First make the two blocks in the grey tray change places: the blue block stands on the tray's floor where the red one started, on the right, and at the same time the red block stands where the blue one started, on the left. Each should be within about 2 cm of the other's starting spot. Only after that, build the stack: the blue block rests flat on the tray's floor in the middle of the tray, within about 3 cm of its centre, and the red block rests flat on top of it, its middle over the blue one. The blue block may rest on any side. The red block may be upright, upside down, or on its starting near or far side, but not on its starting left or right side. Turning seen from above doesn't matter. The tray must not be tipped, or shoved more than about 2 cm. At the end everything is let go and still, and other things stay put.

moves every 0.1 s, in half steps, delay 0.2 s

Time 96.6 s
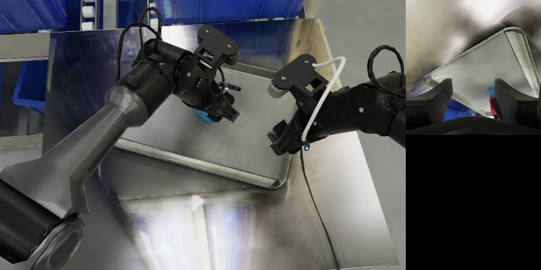C566 R533645316474592530423499436067 L497651334527592530424502565067

L451428453
L438404432498500502500
L438414432
L444436440502502502500
L464472462
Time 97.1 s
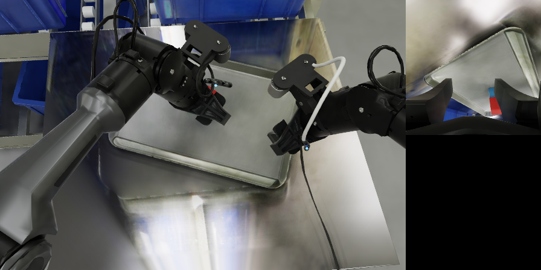C566 R533645316474592530423499436067 L490636325527592529424502565067

L479498479
L488510493
L490514497
L490512497
L490512497
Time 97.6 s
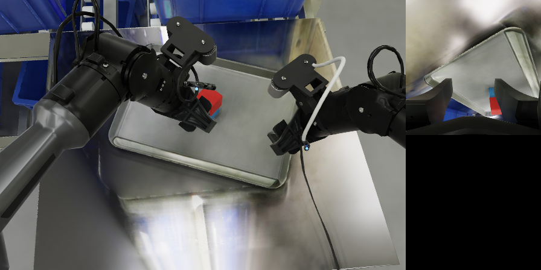C566 R533645316474592530423499436067 L487631320527592530425501566067

L492508499
L496504500
hold
hold
hold
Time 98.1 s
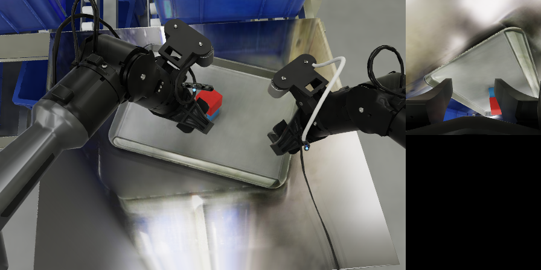C566 R533645316474592530423499436067 L486633320526592529424501565067

hold
hold
hold
hold
hold
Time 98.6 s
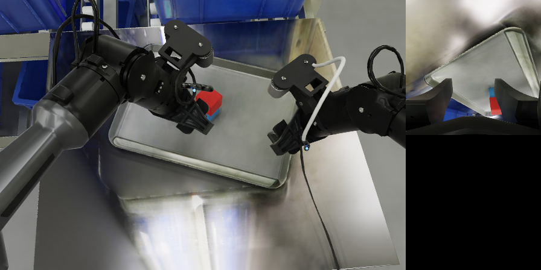C566 R533645316474592530423499436067 L486633320526592529424501565067

hold
hold
hold
hold
hold
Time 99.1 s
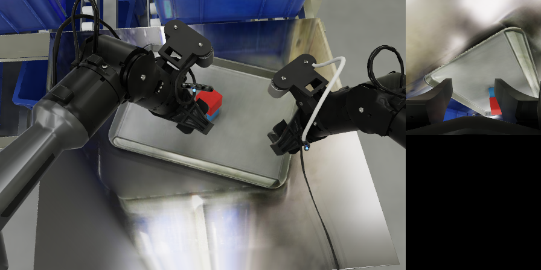C566 R533645316474592530423499436067 L486633320526592529424501565067

hold
hold
